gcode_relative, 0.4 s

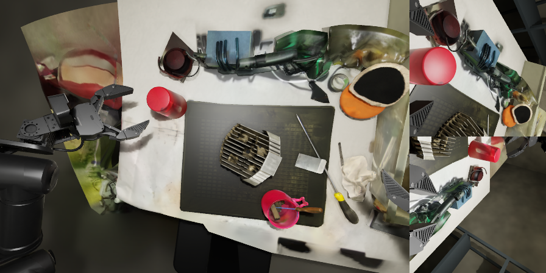R 433 -257 312, 65 67 -35, 75 -52 40, 45. L 490 324 189, 47 -65 -60, -80 -59 2, 96. Camera 453 75 713, -5 11 -99, 15 -98 -12

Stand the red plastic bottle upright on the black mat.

T1 G91 G1 X0.0 Y0.0 Z0.0 A0.0 B0.0 C0.0 S44.4
T2 G91 G1 X-4.8 Y12.0 Z-7.7 A2.5 B0.9 C-0.6 S100.4
